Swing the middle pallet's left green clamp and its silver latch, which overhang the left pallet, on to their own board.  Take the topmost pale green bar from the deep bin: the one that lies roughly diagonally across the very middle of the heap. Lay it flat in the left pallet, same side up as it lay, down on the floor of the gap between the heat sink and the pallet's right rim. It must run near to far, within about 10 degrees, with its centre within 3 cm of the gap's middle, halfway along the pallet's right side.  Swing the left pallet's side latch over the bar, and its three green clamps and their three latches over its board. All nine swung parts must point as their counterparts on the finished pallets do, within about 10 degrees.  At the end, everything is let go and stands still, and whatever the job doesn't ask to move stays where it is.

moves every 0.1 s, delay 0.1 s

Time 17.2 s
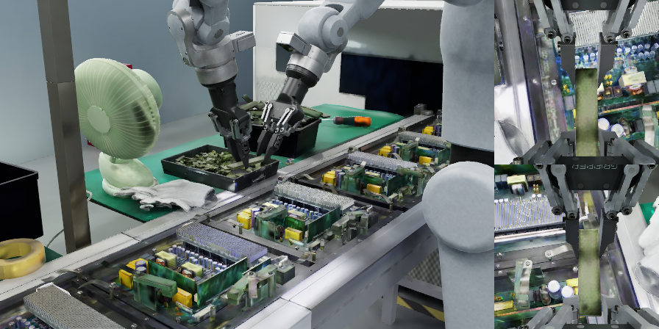C518 R506585517455582464436499577022e597469587 L498586509524595520564500423022e493445436

L500500501500500500479
R500500500500500500522
R500500500500500500522
R500500500500500500519
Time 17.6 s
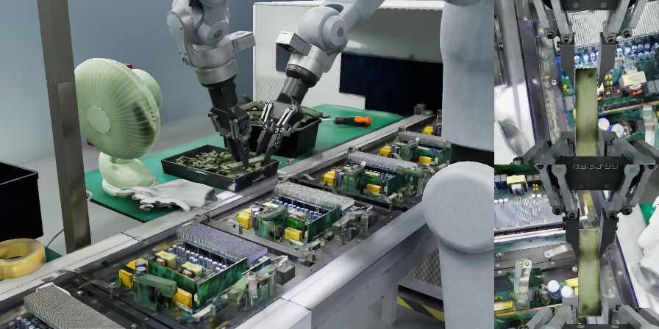C518 R506585517455582464436499577030e597469587 L498586510524595520564500423022e493445437

R500500500500500500506
hold
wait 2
R509491507 L492502489
R518482515 L483504478
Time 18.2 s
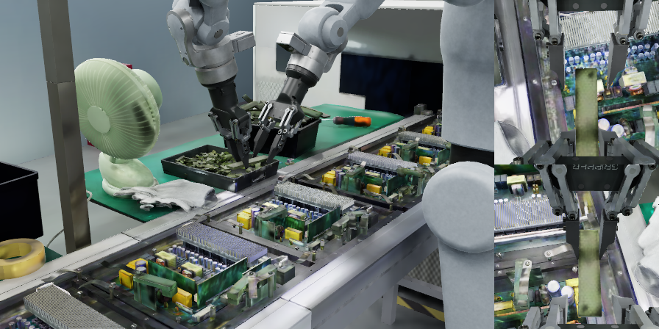C518 R506584517455582464436499577042e598469588 L498586509524595520563500423022e493445436

R514485516 L484504480e495506481
R517489517500500500522 L493502490500492500490e496506482
R524489519500500500522 L500501496500486500490
R517490518500501500515 L503501495500490499490
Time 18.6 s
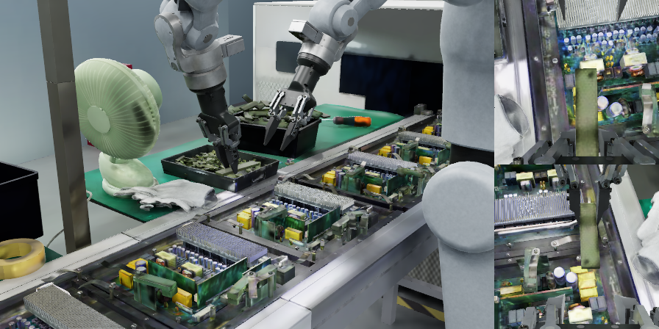C518 R514579522456582464436499576054e607464590 L492587504522595522569501428022e492447430

R516493514500500500525 L503502493499489499490
R518495516500500500522 L501504491499483500490
R519497519500501500534 L505505489500482500490
R517498517500501500522 L507506487500482499490e498509474
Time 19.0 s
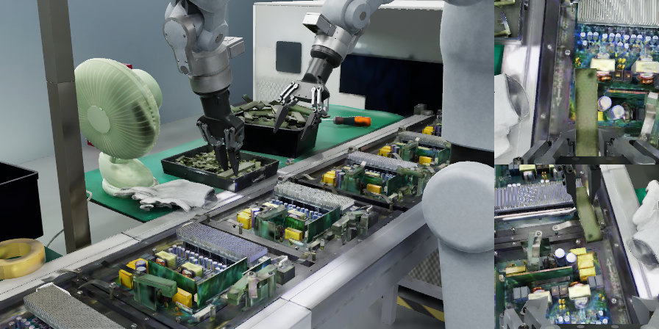C518 R521576528456582464435499576084e616461593 L492588502516595525583501444022e492448424

R510499510500501500514 L507506487499482499490e498510475
R504499504 L507505489500483499490
L507504491501483499490
R499499502 L507505490500482499490
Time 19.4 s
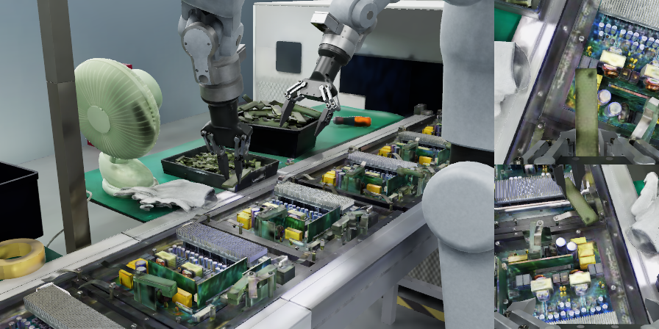C518 R524576531456582464436499577102e621461594 L493590498509595529595500468022e491451415

R499499503 L507505488499482499490e502499492
R499500503 L507505489500483500490e503496496
R499500502 L506506488500483500490
L508506488499482499490
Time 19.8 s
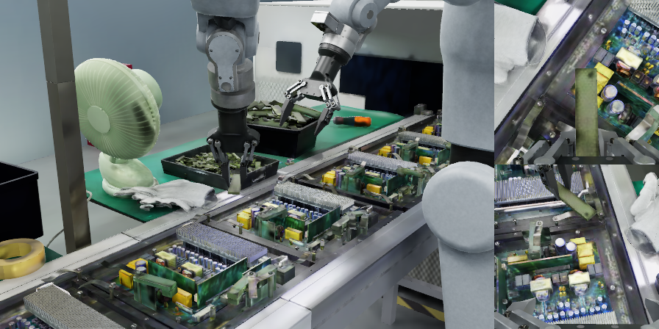C518 R524576531456582464436499577102e621460594 L494592494501595530600500494022e491452411

L507506488499482499490e501500497
L508506490500483499490e501499500
L507506488500483500490
L507505489500483499490
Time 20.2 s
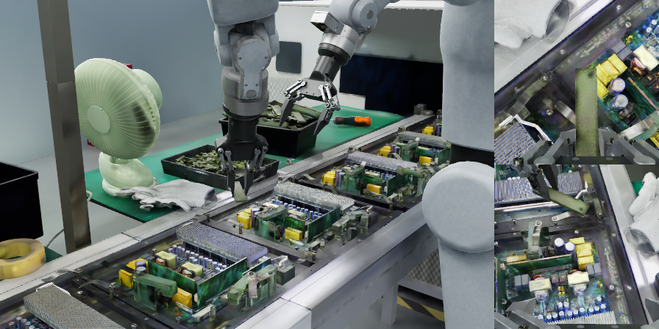C518 R524576531455582464436499577102e621460594 L495595490493595529598500521022e491453409

L508507488500482499490
L506506489500482499490
L508506490500483499490
L506505492500482500490
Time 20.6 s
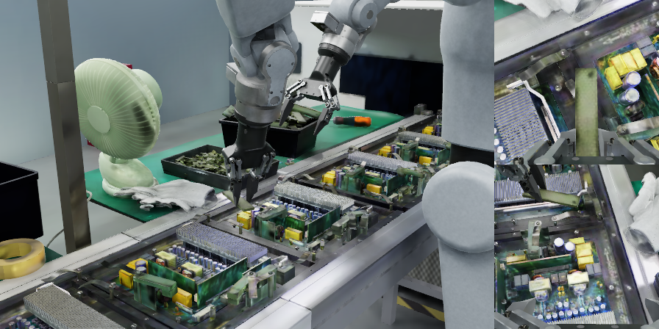C518 R524576531455582464436499577102e621460594 L496597485486595526588500547022e491456406

L507503495500490499490
L506502496500492499490
L503503495500489500490
L505504495500489499490
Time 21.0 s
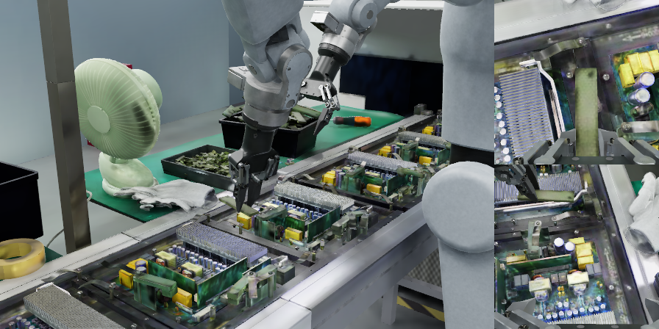C518 R524576531455582464436499577102e621460594 L497598483481596523579501562022e490459406

L505502497501494499490
L503501497501495500490
L503502495500493500490
L504503495500491499490
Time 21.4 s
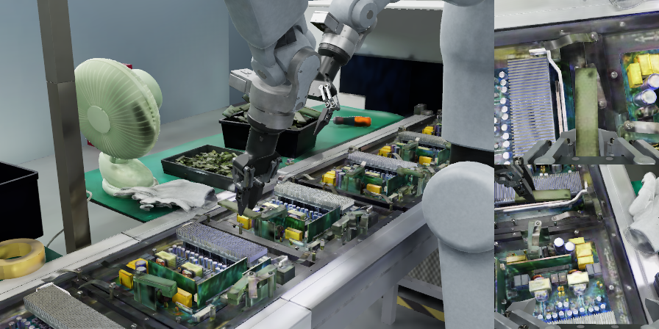C518 R524576531455582464436499577102e621460594 L498599481479596521571500570022e489461406

L504502496500491500490
L503502498500495500490
L504501500e500504497
Le500503496
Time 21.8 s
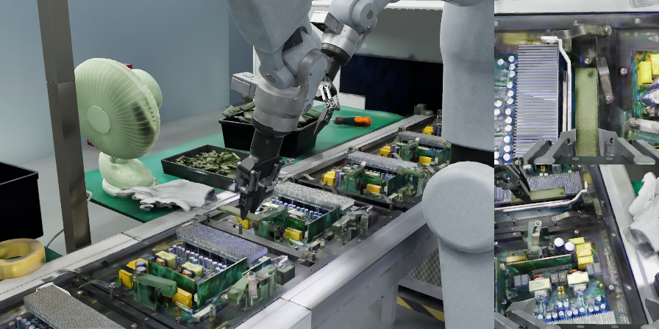C518 R524576531455582464436499577102e621460594 L498600480477596519564500577022e488463406

hold
hold
hold
L501510500
L500520500
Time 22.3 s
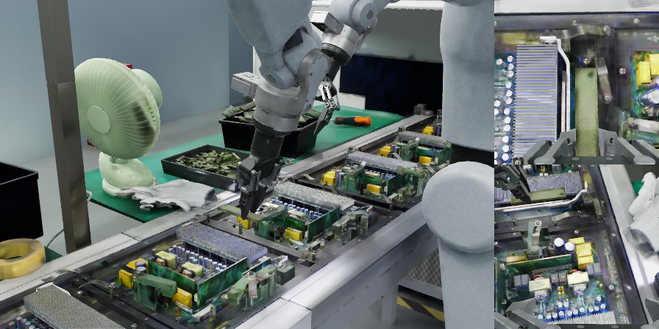C518 R524576531455582464436499577102e621460594 L499601480478596519564500577022e488464406

L499524500
L497523501
L498517501
L498512500
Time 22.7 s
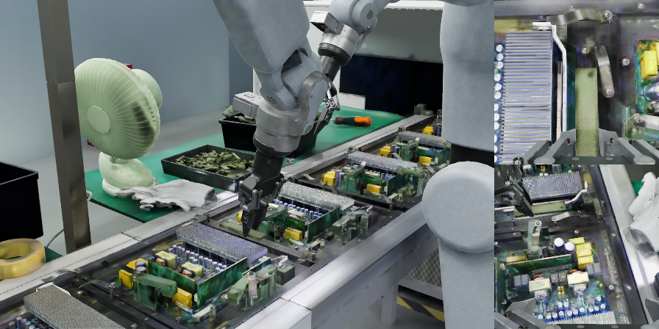C518 R524576531455582464436499577102e621460594 L499610480478596519564500577022e485468412

L498510502
L498510501
L498510501
L498510501
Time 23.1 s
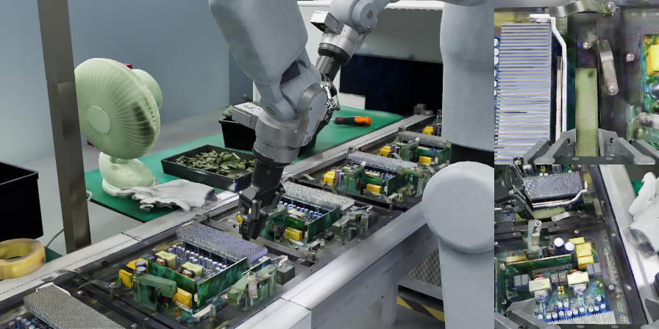C518 R524576531455582464436499577102e621460594 L499614480478596519564500577022e484471414

L498506501500500500514
L498501501500500500506e500503497
hold
hold
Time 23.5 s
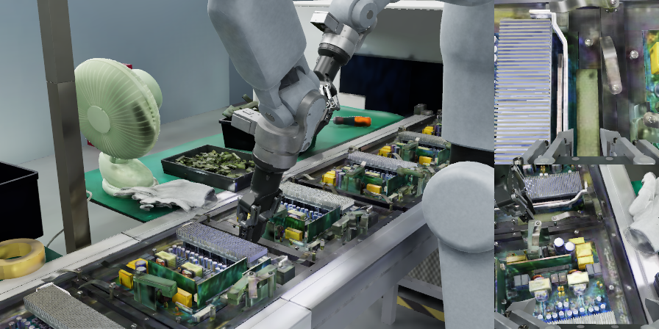C518 R524576531455582464436499577102e621460594 L499616480478596518564500577027e484473415

hold
hold
L500492502
L500484502
L500475501
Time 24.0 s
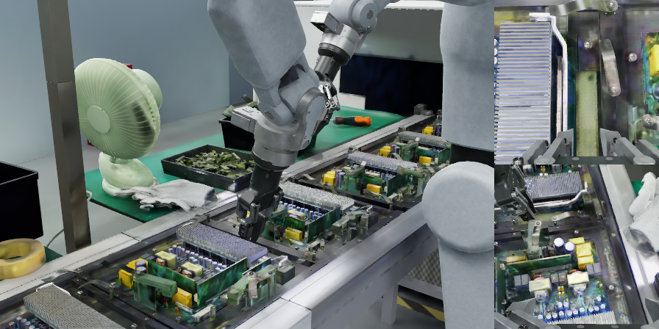C518 R524576531455582464436499577102e621460594 L499614480478596519565500576027e484472414

L501472498
L501483497
L502495497
L502501495
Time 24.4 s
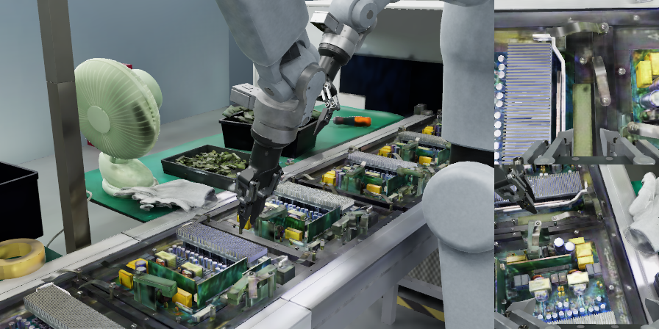C518 R524576531455582464436499577102e621460594 L498605481478595520565499576027e486467408

L501501496
L500501496
L500501496
L500501498
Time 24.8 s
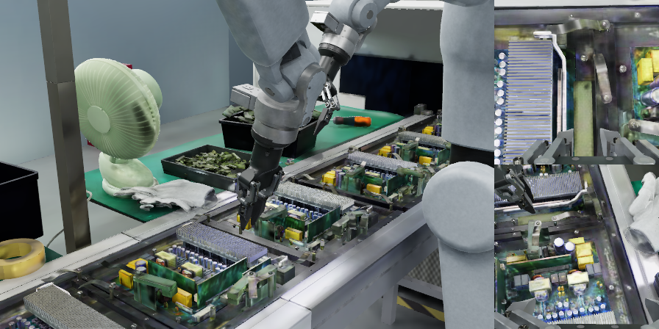C518 R524576531455582464436499577102e621460594 L499606481478596519565500576027e486467408

hold
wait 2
L497500508497506498491
L493500518494511495491
L485498528494514496487
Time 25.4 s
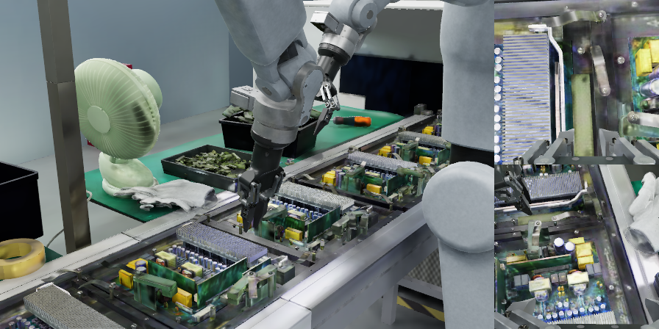C518 R524576531455582464436499577102e621460594 L500606481483597516569500573023e486466411

L482497529494514496491
L485498527494514495490
L484499527494513496494
L486503523494512496490
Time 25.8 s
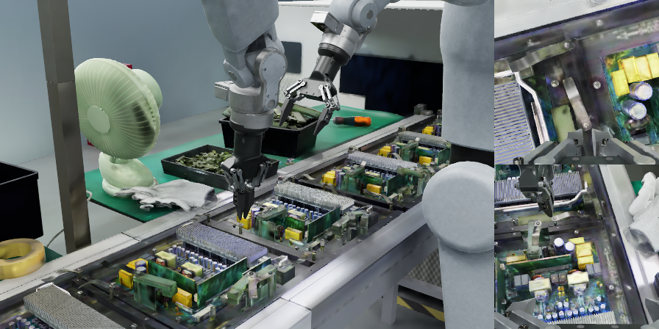C518 R524576531455582464436499577102e621460594 L496606491493599509583500556008e485462425

L488507520494511496494
L491515511495508498500e503500539
L494520507496506499500e504501539
L489514491497503499500
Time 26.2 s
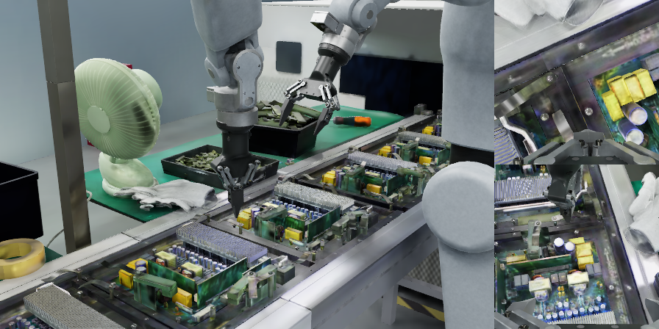C518 R524576531455582464436499577102e621460594 L494610497500600502590500544000e486462439

L482504483
L486500477e503487493
L494500475e506484498
L506500475
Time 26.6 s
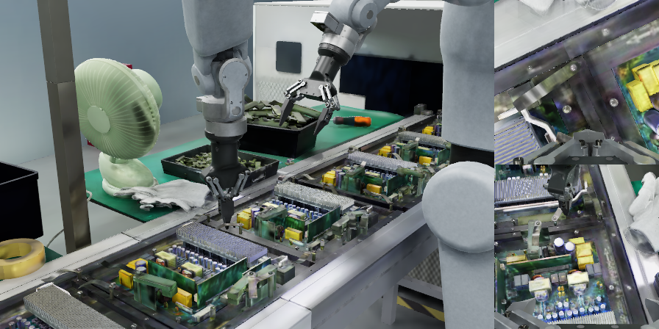C518 R524576531455582464436499577102e621460594 L489612491500600501590499543000e486460440

L515500477
L520500484
L521500491e505490509
L516500497e506490515
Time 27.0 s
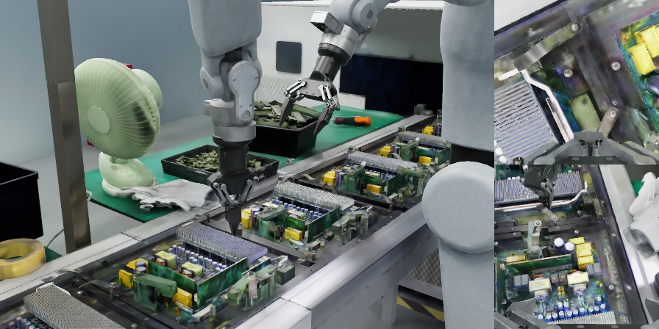C518 R524576531455582464436499577102e621460594 L494612483500600500590500543000e487457438

L510499499
L503484499
L499467499
L499463486501503500500
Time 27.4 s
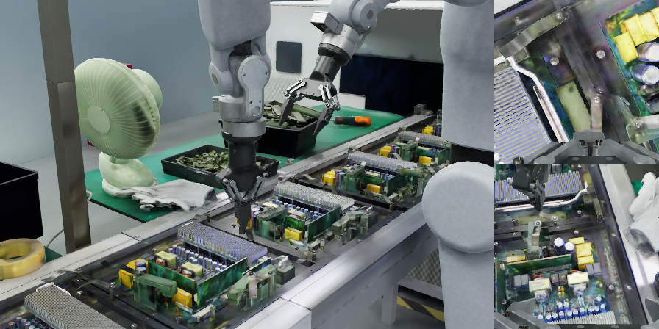C518 R524576531455582464436499577102e621460594 L497608482500600500590500543000e490452439

L503468470501506500500e518465475
L508481461499507500500e518470481
L507489463499508500500
L508493466500507499500
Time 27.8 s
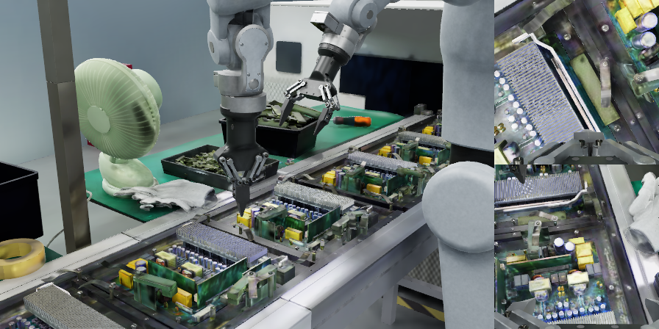C518 R524576531455582464436499577102e621460594 L497597471499600500594501535000e496440430

L506493466500506499500e513483486
L507493465500507499500e515481492
L505493465499507500500
L506494466500507500500
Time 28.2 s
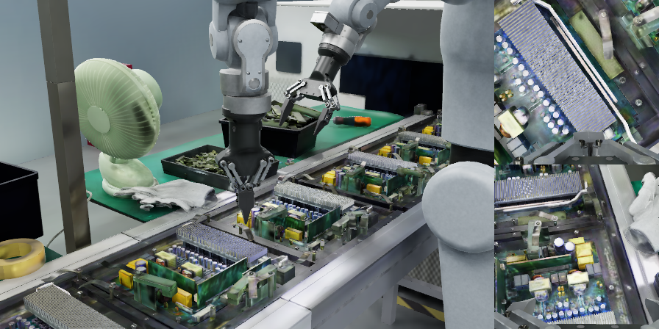C518 R524576531455582464436499577102e621460594 L498595457500600500597500525000e501434423

L506495466501506500500
L507496466500505499500e513489488
L507497467500504499500e512490490
L504497469500504500500
